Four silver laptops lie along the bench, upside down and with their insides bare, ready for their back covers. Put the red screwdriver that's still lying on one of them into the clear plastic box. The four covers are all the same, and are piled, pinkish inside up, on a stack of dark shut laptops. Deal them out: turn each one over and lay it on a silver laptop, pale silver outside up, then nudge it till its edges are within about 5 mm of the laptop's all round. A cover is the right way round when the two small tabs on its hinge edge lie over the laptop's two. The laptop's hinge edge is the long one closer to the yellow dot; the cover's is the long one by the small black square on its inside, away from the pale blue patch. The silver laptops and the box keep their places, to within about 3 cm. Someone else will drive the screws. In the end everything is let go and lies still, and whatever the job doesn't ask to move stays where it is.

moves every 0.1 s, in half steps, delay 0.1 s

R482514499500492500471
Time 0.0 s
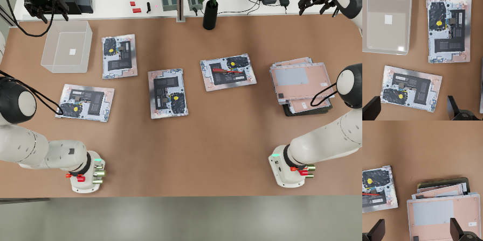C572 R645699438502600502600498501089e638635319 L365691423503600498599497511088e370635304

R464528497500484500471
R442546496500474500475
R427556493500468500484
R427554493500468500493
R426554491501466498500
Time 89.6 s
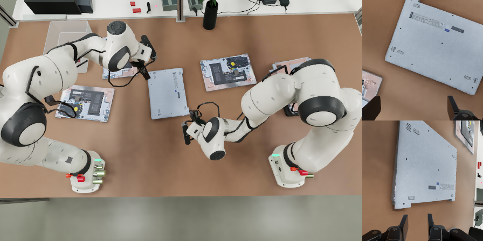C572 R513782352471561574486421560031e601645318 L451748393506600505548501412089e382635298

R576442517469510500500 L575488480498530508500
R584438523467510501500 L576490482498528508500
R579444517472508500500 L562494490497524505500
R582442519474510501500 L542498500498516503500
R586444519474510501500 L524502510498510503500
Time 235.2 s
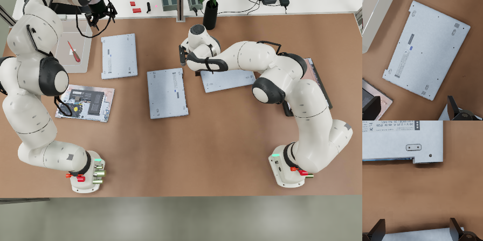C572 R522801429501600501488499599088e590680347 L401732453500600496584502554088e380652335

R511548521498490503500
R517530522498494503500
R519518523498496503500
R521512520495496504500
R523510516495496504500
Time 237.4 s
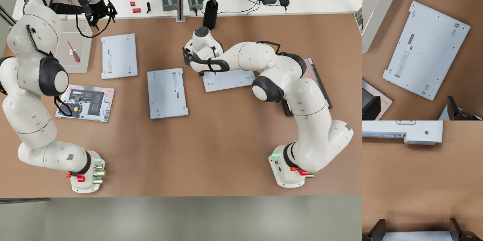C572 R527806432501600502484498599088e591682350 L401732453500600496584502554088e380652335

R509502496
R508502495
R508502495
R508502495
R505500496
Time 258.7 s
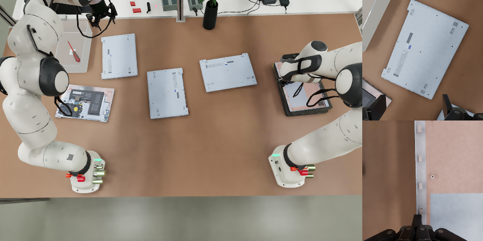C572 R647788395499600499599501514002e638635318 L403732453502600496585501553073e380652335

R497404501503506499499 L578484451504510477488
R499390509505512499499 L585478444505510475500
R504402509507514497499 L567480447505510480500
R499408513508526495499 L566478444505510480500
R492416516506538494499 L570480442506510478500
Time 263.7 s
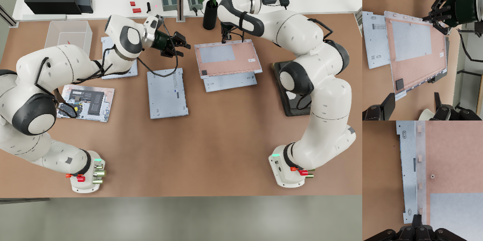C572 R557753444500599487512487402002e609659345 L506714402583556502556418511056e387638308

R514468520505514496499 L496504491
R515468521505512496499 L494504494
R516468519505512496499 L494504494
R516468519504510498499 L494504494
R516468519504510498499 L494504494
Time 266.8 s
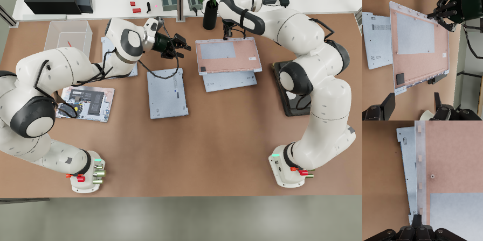C572 R559749446501599489506488401002e609659345 L506714401583556505556417510056e387638306

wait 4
L505518508500500493500
L506534513499500486500
L508554521501500479500
L511568528499502478500
L516580535499502474500
L521584538500502469500
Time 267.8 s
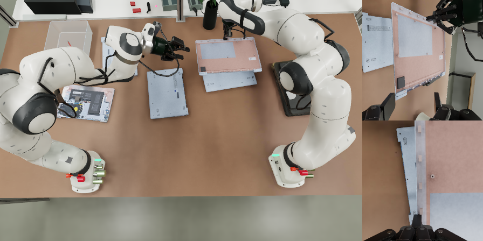C572 R559749446501599489506489401002e609659345 L505720403587548506547413511056e388639310

L524586542501502463500
L526588546501502459500
L533586550502502454500
L539586556502502450500
L551576554503502448500
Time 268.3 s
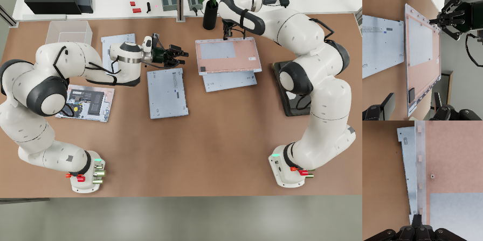C572 R559749446501599489506489401002e609659345 L506736407596528507527404511056e389647324

L561568553503500448500
L572550548502500457500
L574534540502500469500
L569518532502500480500
L562508525503500488500
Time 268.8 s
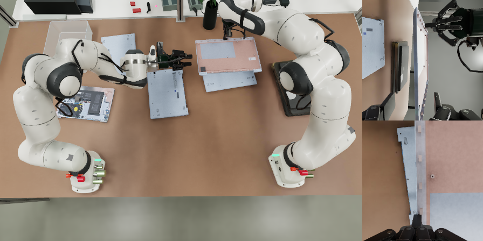C572 R559749446501599489506489401002e609659345 L515746412600503507502400510056e391661341

L556504520502502492500
L549506515
L538512514
L534516513
L533520515
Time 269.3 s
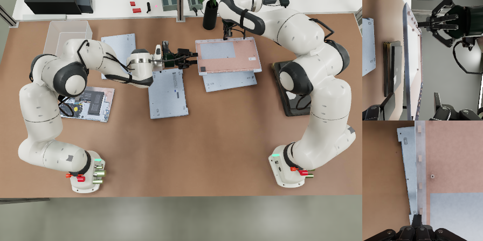C572 R559749446501599489506489401002e609659345 L521744413600499506499400508056e394665344

L534520513
L536522514
L532522512
L525522513
L521522512
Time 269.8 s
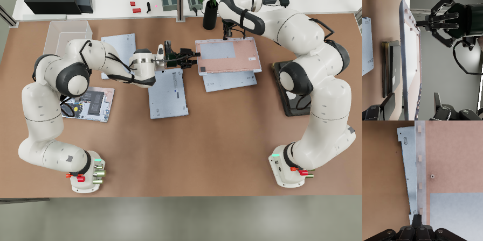C572 R559749446501599489506489401002e609659345 L524744413600499506498400508056e395666345

L516522512
L516522512
L514520511
L514520511
L514520511
L514520511
L514520511
L515520509
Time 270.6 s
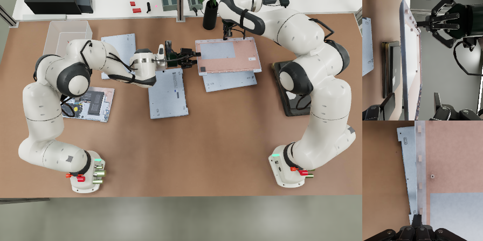C572 R559749446501599489506489401002e609659345 L525744414600499506499400508056e395667345

L512516507
L507510504
L502504504
hold
hold
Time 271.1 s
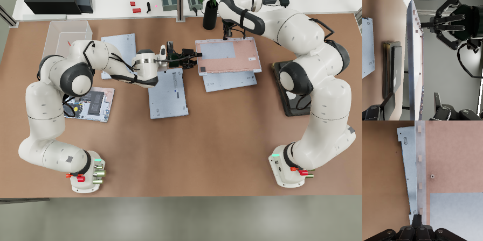C572 R559749446501599489506489401002e609659345 L526746415600499506498400509056e396669346

hold
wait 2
L498502499499500502460
L498502499499500502460
L498500499499500502460
L497498501499500502460
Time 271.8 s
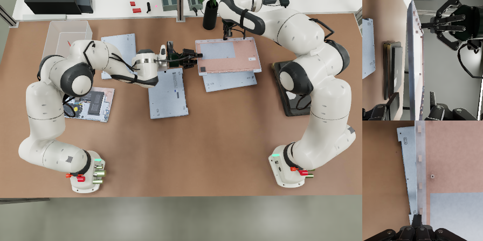C572 R559749446501599489506489401002e609659345 L527747415600499507499400508041e397670346

L497498501499500502464
L497498501497500501473
L498498499498500499482
L498496499498500499491
L498496499498500499492
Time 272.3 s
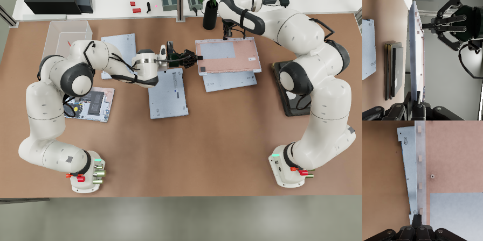C572 R559749446501599489506489401002e609659345 L526747415600500507499400509009e397670346

L498496499498500499492
L498496499
L498496499
L498496499
L498496499
L498496499
L498496499
L498496499
L498496499
L498496499
L498496499
L498496499
L498496499
L498496499
L498496499
L498496499
L498496499
L498496499
L498496499
R500500500500500500540 L498496499
R500500500500500500540 L498496499
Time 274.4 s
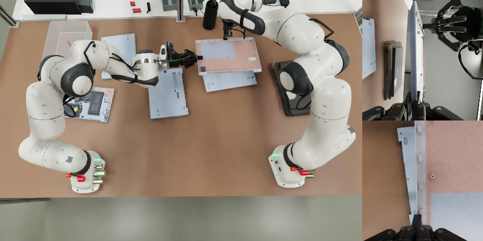C572 R559749447501599489506489401003e609659345 L527747415600500507499400510008e397669346

R500500500500500500540 L499496497
R500500500500500500540 L500498496
R500500500500500500540 L501500494
R500500500500500500531 L501502494
R500500500500500500522 L501502494
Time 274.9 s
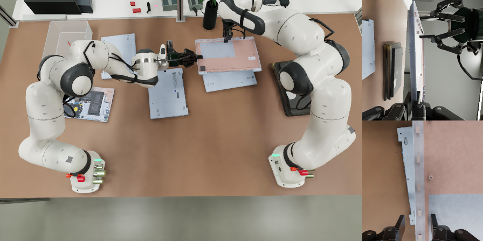C572 R559749447501599489506489401044e609659345 L526746416600500507499400509009e397669346

R500500500500500500513 L500502496
R500500500500500500505 L500502496
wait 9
R500482500
R501464503
R500436507
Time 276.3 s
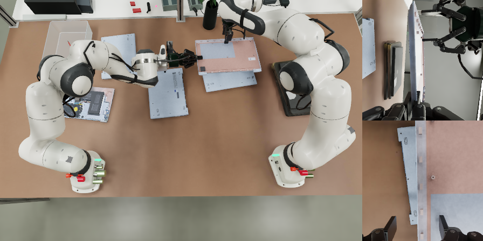C572 R559749447501599489506489401062e609659345 L526747415600500507499400510009e397669346

R501412505
R505426503
R508420502498496499500
R512418500498494499500
R512418500498490499500
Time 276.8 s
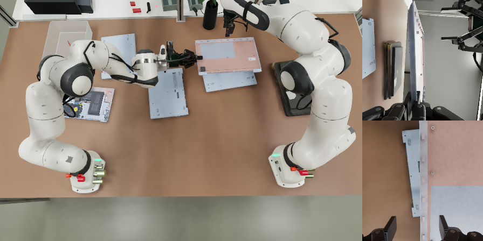C572 R558736448500599490507490401062e610658345 L526747415600500507499400509009e397669346

R533418480502480501500 L497480501499500509492
R553422457504470500500 L497458501499500518492
R571442436504466500500 L492436502497500528492
R582460414502468501500 L487420499495502536492
R572480419502474501500 L486428496494502534492
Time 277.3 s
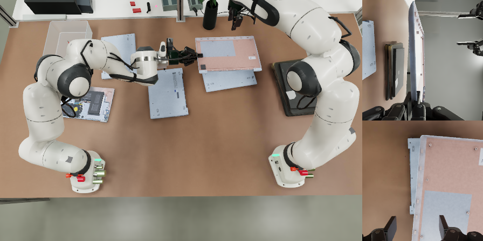C572 R564722446500600492518492402062e613653340 L526741416600505507505400508009e396665343

R573496418503478502500 L480434498493500535492
R574506416503478502500 L475446499493500535492
R571512417504478500500 L473456502494500534492
R576512413506478501500 L468460507493498531492
R577512411506478501500 L466460510493498531492
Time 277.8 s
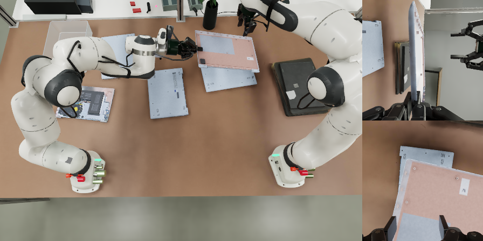C572 R575720434501600493530493405062e621641327 L524727415597524504523403509009e395654332

R579512407505478503500 L466462510493496531492
R562510428505484503500 L475474511495496525492
R562510428505484503500 L474472512496496523492
R565510427506482501500 L471472513497496524492
R571512421506478501500 L466468514495496527492
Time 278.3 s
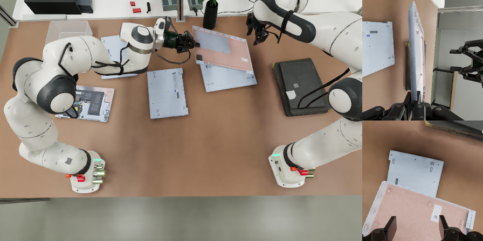C572 R586722422500600495538495408062e629634314 L520720415593537502537407510009e394649326

R557510436506482501500 L472474516497494521492
R561506434508482502500 L466466514497494524492
R563504430508480502500 L461462514495496527492
R560506436506482501500 L461466514495496527492
R558502439506482501500 L447452515495498532492
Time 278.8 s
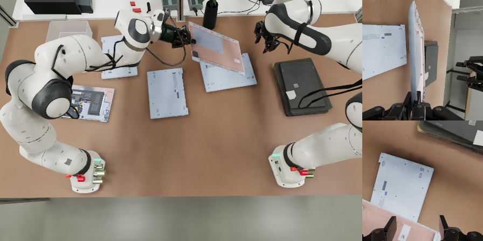C572 R596723411501600497547497412062e636631302 L514715415587550502550414510009e392645321

R553500443506482501500 L437444516495498536492
R538502460505486503500 L450454517497498528492
R524502475505490503500 L445450521497498528492
R514504488503492502500 L441452521497498533492
R509506496504494500500 L443460522497500533492
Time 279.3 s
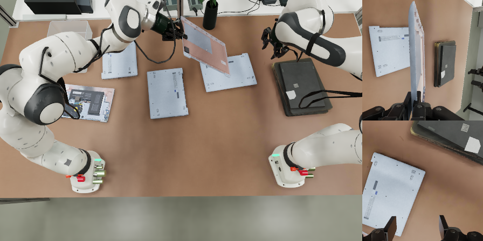C572 R602722403500600499552499415062e642630292 L502707415574567499567426510009e389641315

R507508500503494499500 L434456524497498536492
R507508500503494499500 L427456524499500537492
R507506500 L428460522499500537492
R507504500 L422464521499500537492
R506504501 L418466521501500538492
